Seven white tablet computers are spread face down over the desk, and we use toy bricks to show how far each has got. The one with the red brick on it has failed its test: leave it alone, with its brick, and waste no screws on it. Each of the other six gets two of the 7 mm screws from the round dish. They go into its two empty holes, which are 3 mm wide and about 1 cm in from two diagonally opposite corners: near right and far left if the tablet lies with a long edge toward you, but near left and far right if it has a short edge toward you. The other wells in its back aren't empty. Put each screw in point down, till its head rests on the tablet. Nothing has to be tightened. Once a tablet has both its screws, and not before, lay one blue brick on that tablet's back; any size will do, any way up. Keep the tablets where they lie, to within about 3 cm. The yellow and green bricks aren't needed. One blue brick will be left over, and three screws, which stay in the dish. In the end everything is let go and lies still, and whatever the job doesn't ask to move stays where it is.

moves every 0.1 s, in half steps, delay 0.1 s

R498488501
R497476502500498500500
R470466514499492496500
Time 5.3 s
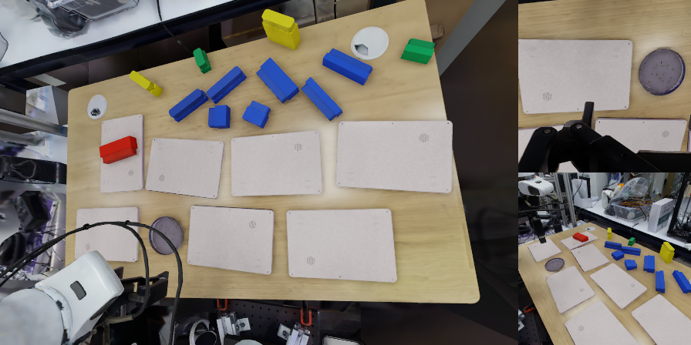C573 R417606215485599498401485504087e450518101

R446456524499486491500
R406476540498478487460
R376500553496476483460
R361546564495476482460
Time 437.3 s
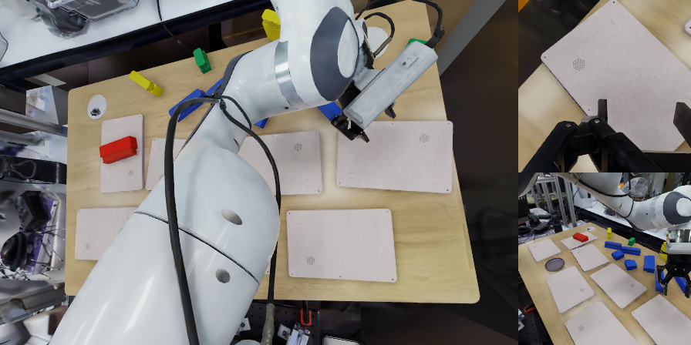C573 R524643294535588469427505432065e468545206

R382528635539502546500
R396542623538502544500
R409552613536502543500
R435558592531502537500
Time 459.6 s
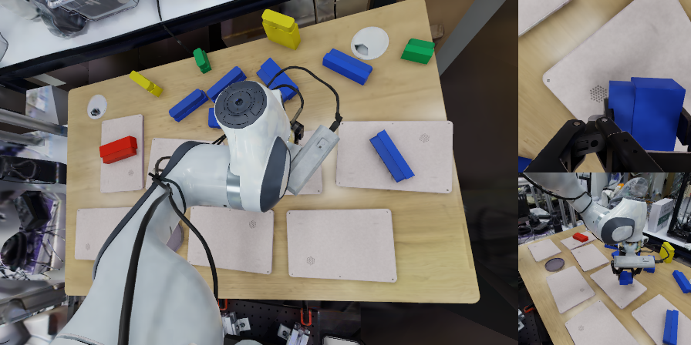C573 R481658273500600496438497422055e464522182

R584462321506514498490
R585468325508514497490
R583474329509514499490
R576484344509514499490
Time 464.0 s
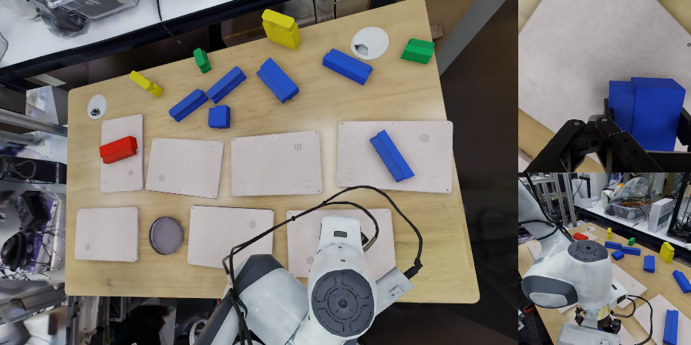C573 R507665223500600499425499434055e463513162

R506526508
R507524510
R507522510
R508520511503500498526
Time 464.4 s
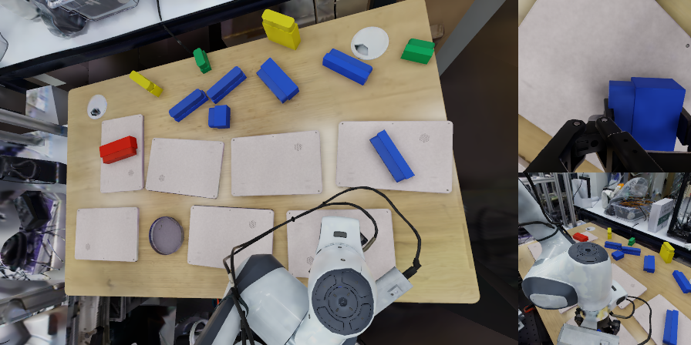C573 R507666222500600498425499434055e464513163

R508520511503500498526
R507518510502500499526
R505514507500500500519
R505508507500500500510
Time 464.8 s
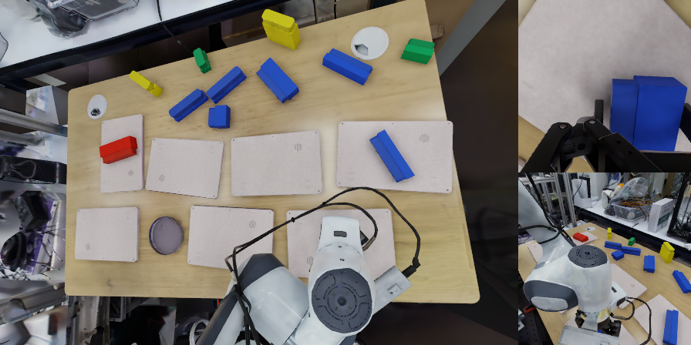C573 R507668223500600499425500434080e465514165

R505500507
R503498505
R501496502
hold
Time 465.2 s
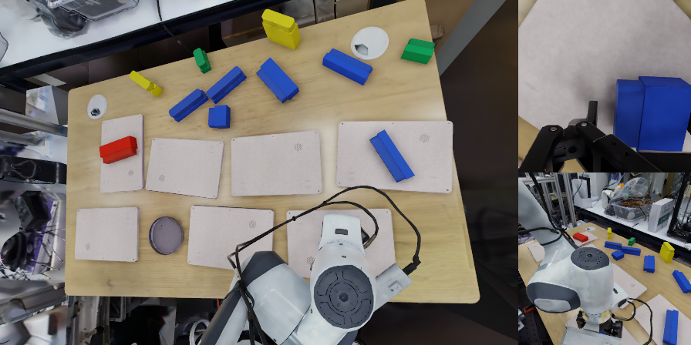C573 R508669224500600500425500434081e466514166

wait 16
R500484500
R500470500
R496442512
R490420524
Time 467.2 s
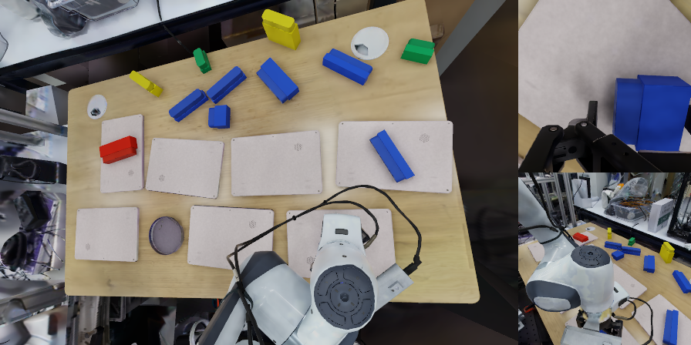C573 R507665224500600499425499434081e463513163

R477408568
R463404607503502498500
R451420645
R442440668
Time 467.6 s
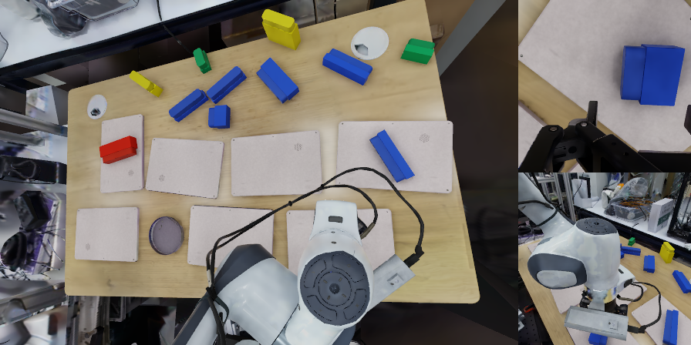C573 R503652235501600500425501434081e458511159

R442464678501504502500
R445482686
R448502691
R449514695
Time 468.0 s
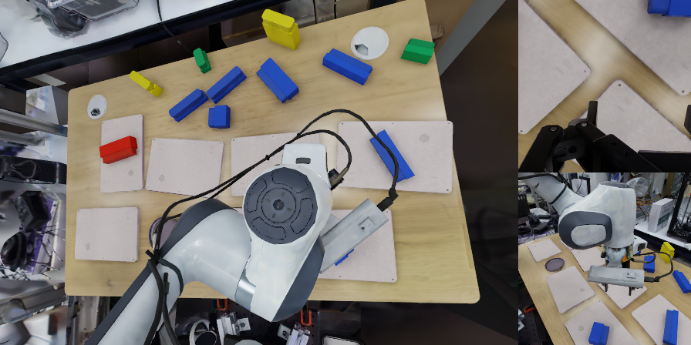C573 R492642262503600502425503434081e458514167

R449524698499504506500
R447528699499504506500
R449532698
R449534698
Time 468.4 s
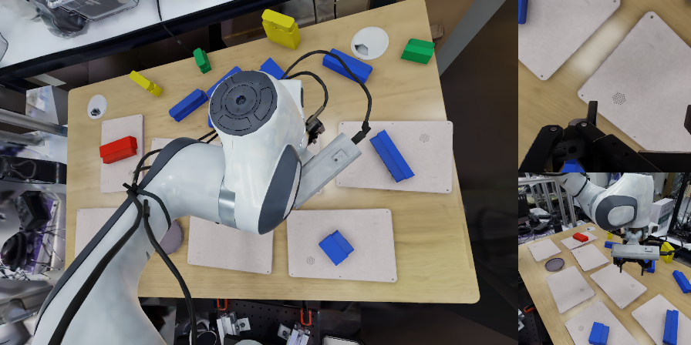C573 R483641287503600502424504435081e461521182

R449538695
R449542695
R451550687501502504500
R453556683
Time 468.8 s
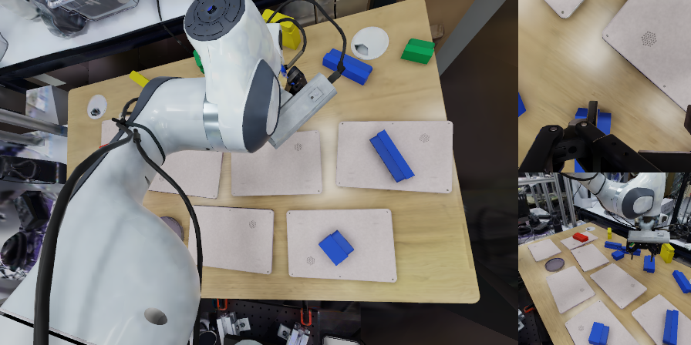C573 R475642312502600503424503435081e462534197

R460562663
R466566646500504503500
R477568617
R484570595
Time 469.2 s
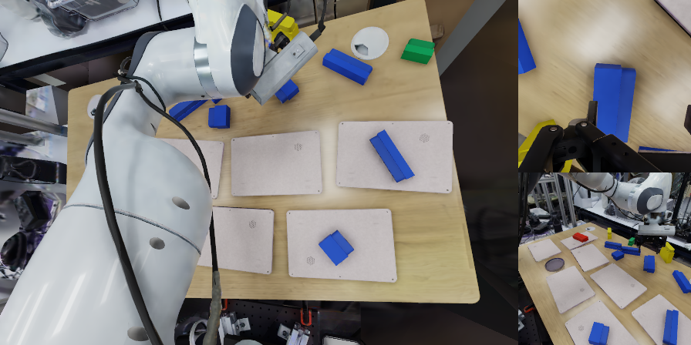C573 R470646327502600502424503435081e461547208

R491568570
R495566552
R498560538
R500554527
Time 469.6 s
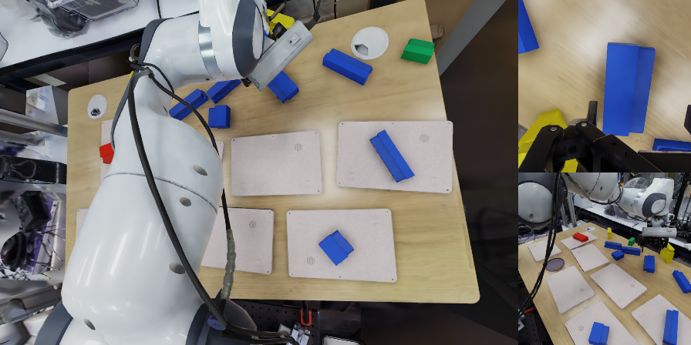C573 R469652334502600502423503436081e460558214

R499546520
R499540516
R498536514
R496534512
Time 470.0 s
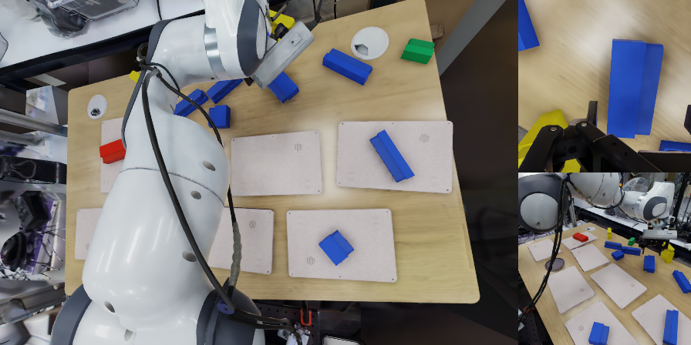C573 R469653335502600503423503436081e460561215

R497532510
R497532510
R497532510
R497530510
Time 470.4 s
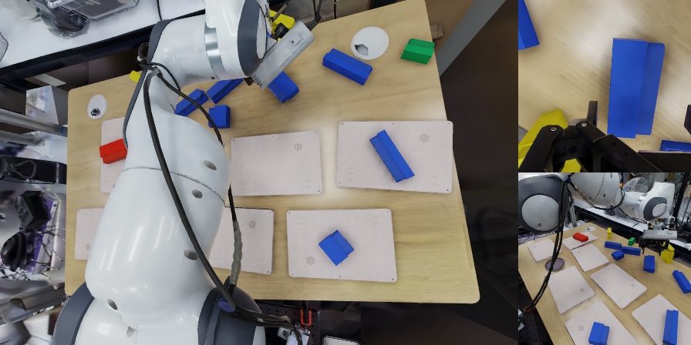C573 R469654336502600502423503436081e460563216

R497522507
R499512506
R500500503
R500494503
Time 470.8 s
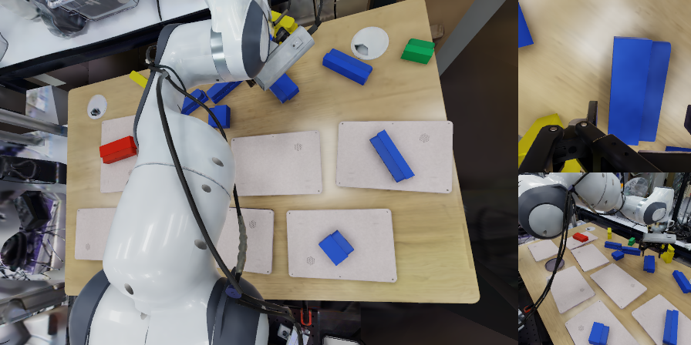C573 R469658337501600502423502436081e460566217

R500492500
R498494497
R498498494
R498500494
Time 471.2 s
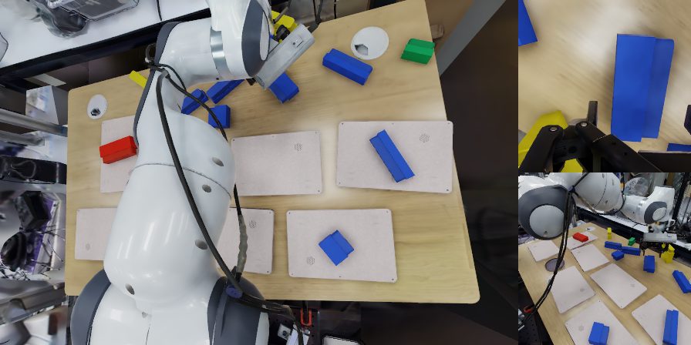C573 R469657337501600503423503436081e460566217

R498500494
R498500494
R498500494
R498500494
R497506495501502502500
R493512497
R493532500
R493548505501504502500
R496558508
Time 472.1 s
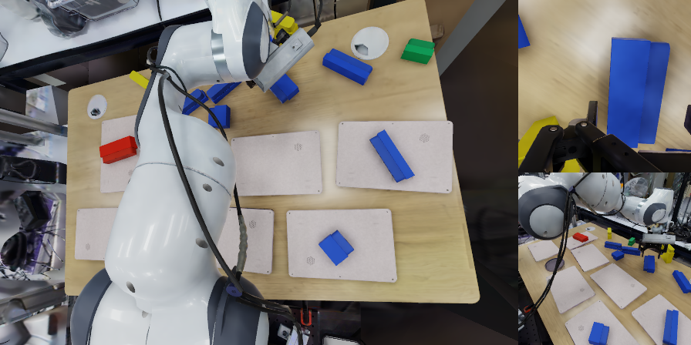C573 R468661335501600500422501437081e460567217

R498564514
R499556516506502501500
R499546520508500501500
R499532520508500501500
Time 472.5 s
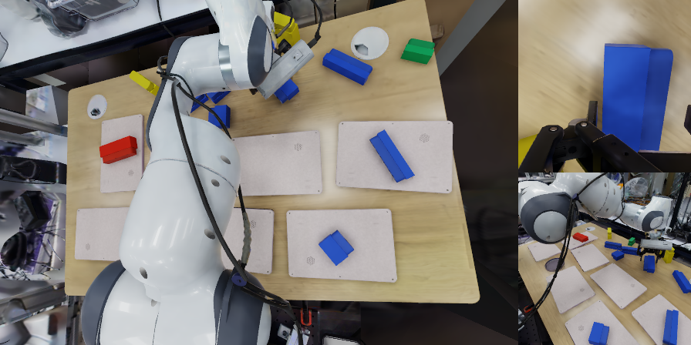C573 R468668334501600500422501438081e460569218

R499524520507500500500
R500518517506500501500
R500516517506500501500
R501512519506500501500
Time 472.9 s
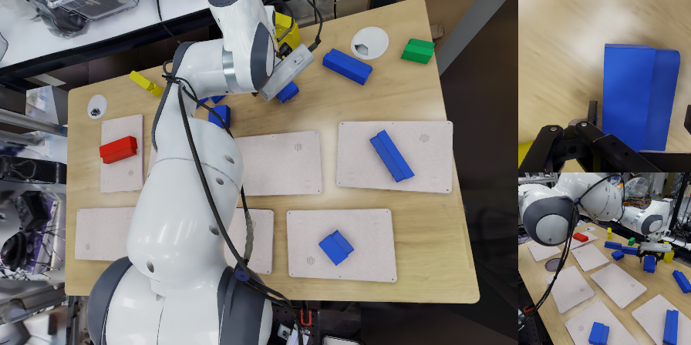C573 R468670335501600500422501438081e460571218

R501512519506500501500
R501510519506500501460
R499508520507500500460
R501508522507500500460
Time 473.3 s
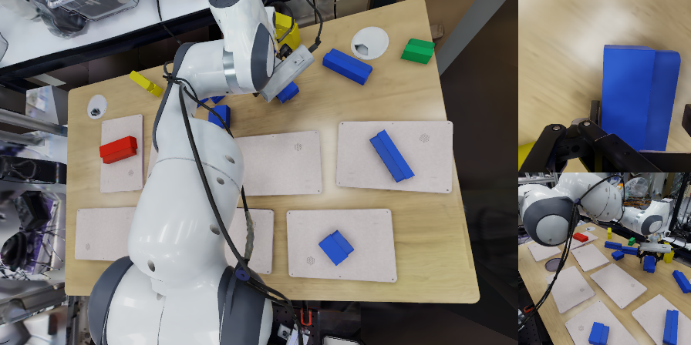C573 R468671335501600500422501438063e460571218

R499508520506500501460
R499508516506500501460
R499508513504500502460
R500510510503500500460
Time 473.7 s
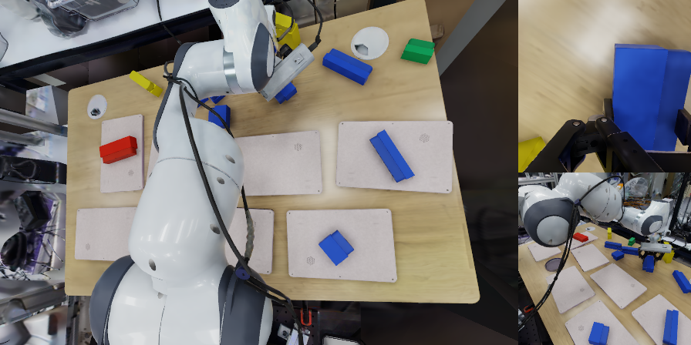C573 R468671336501600502422502438056e460572218

R499510506501500502460
R500510503
R500510500
R499510498
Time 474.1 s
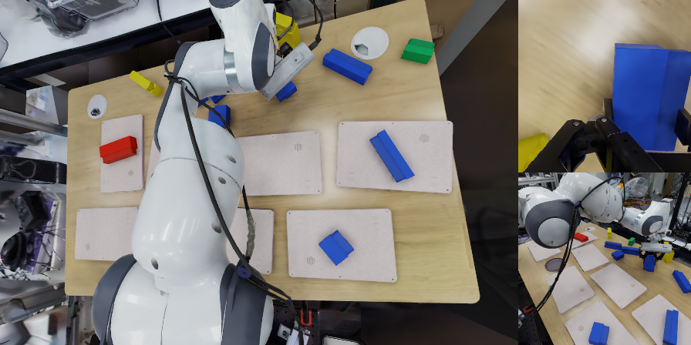C573 R468671337501600503422503438056e460572219

R500510497
R500508497
R499508496
R499510496
R499508496
R499508496
R499508496
R499508496
R499508496
R499508496
R499508496
R499508496
R499508496
R499508496
R499496496
R499482496
R498458484
R499432474
R498414442
R497402409
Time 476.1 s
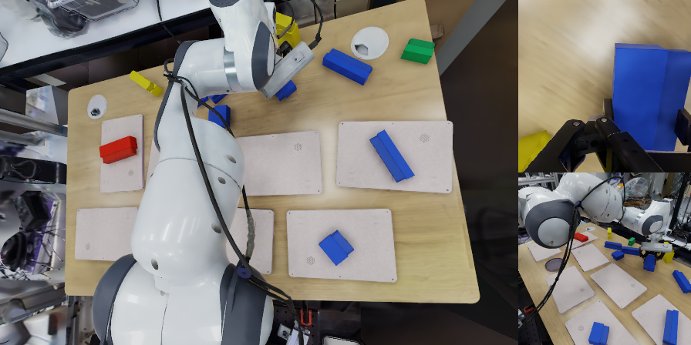C573 R467668338501600504422503438056e460569217

R499404366
R496414331
R494428301493502500490
R490442282493502500490
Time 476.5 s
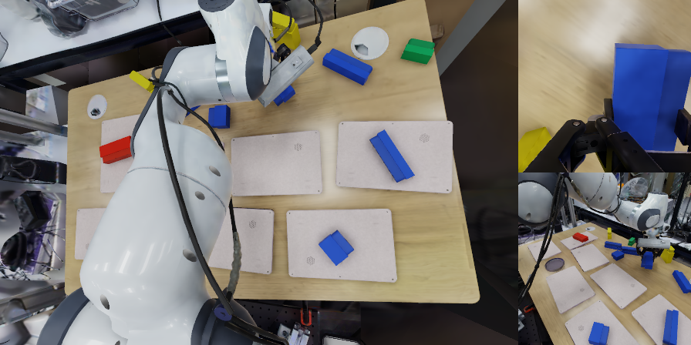C573 R468660327500600505421504438056e461552210

R486456268493500500490
R482466263
R483476275
R483482289497500500490
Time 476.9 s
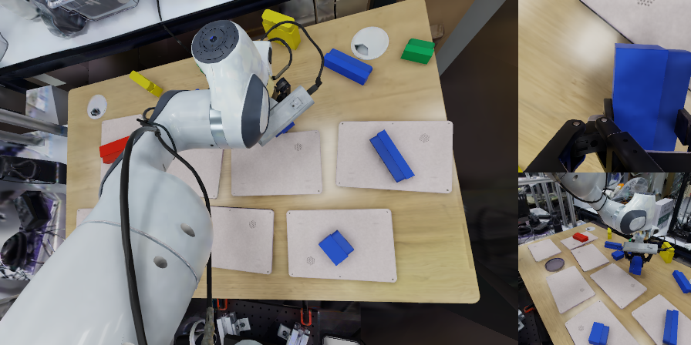C573 R467659302500600503421502439056e460535198

R486490321
R487498350
R489502388
R491504418
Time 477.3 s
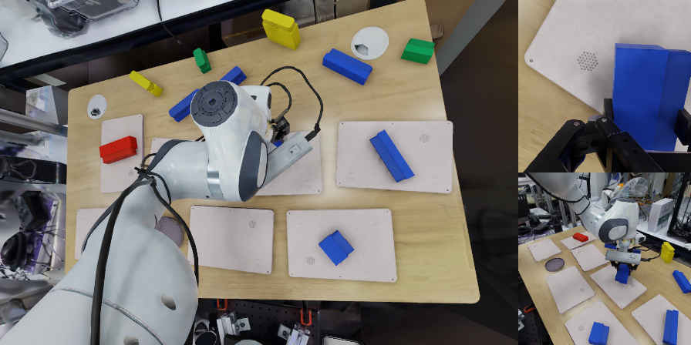C573 R467663284500600502420502440056e459526190

R493500441
R493494456
R495490465
R496488466
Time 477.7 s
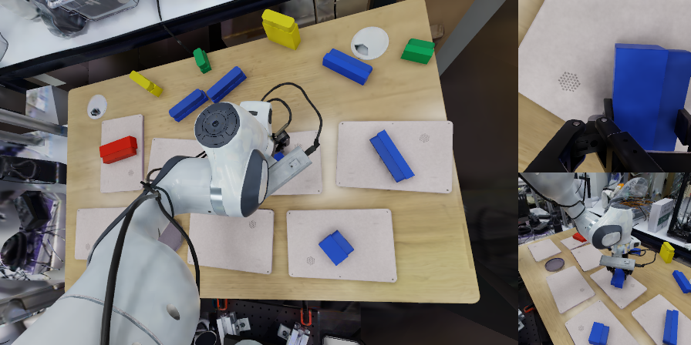C573 R466666281500600503420501440056e459525189

R495486469
R496484471
R496484471
R496484471
R496484471
R498482472
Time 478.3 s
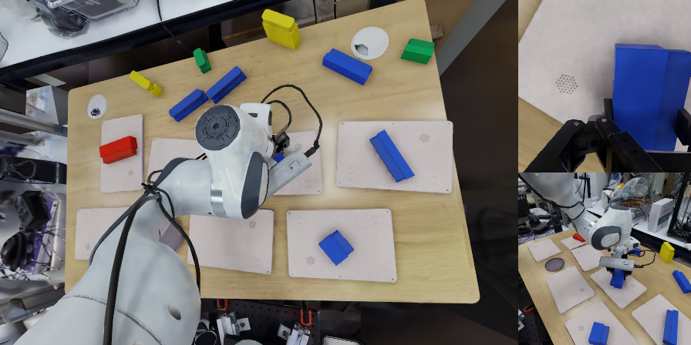C573 R466666279500600502420501440056e459525188

R499480478
R501482484
R501490492
R502496496
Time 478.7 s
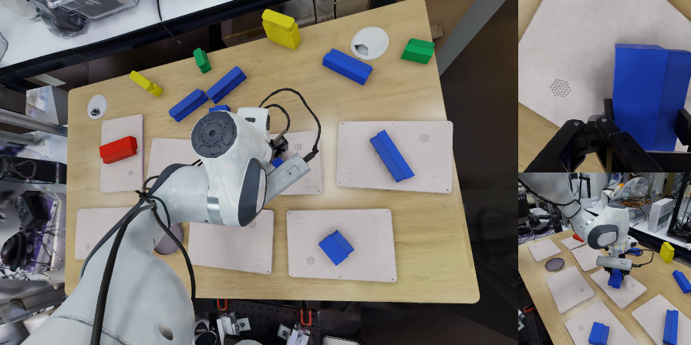C573 R465663277500600503420502440056e459523186

hold
R502506503
R501506504
R501506504
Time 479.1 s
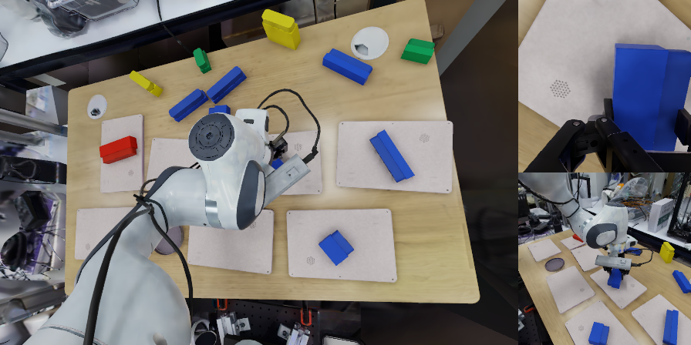C573 R466663276500600503421502439055e458522185

R501506504
R501506504
R501506504
R501506504
R501504504
R499504506
R499502506
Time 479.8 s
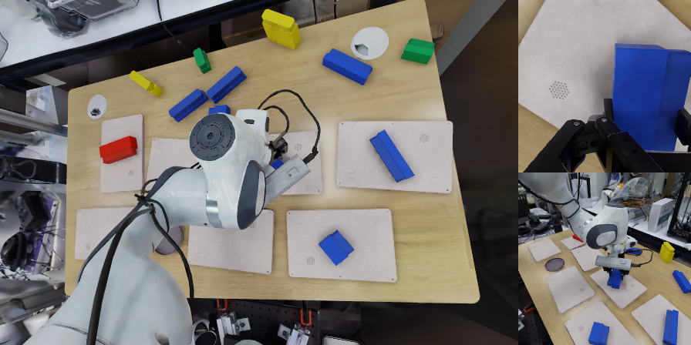C573 R465664276500600502421502439055e459523185

R501500504
hold
hold
hold
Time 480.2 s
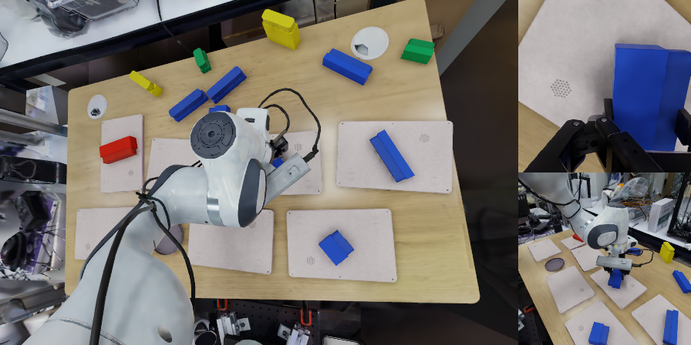C573 R466664277500600503421502439055e459523186

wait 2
R499504498
R499508498
R499514498
R500516500
R500516503
R501514504
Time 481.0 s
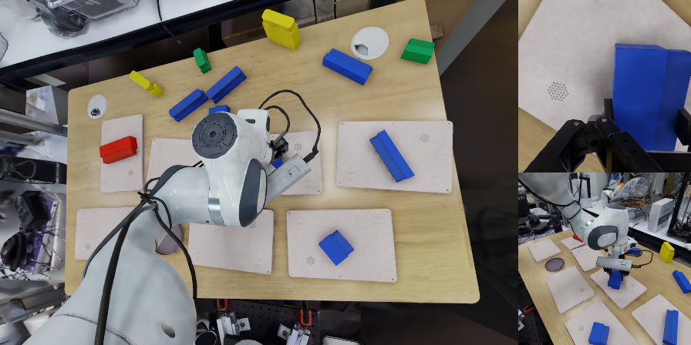C573 R465666276500600501421501439055e459524187

R501512504
R501510504
R502510506
R502508506
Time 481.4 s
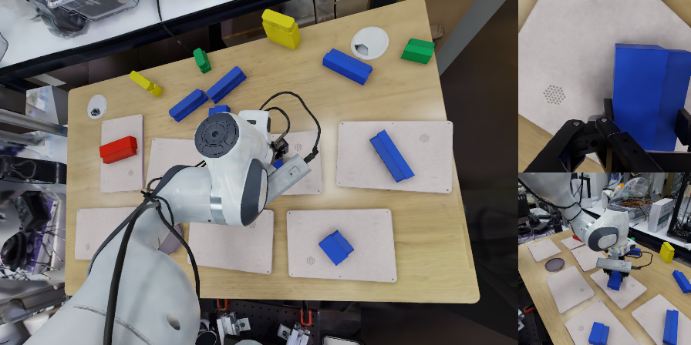C573 R465667276500600500421500438055e459524187

R501506509504502499526
R501504509504502499526
R501504509504502499526
R503504508504502499519
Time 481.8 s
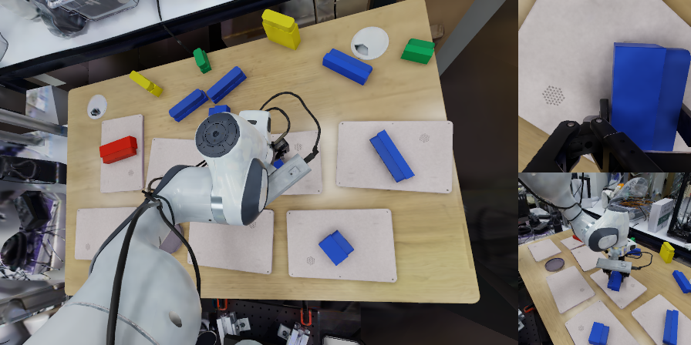C573 R465667276500600500421500438072e459525188

R502504506504502499510
R501504504
R501504502
hold
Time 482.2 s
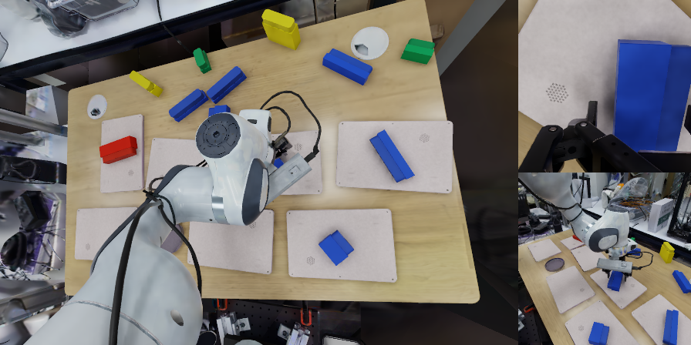C573 R466668277500600502421501439081e459525188

hold
hold
R498498497
R498498497
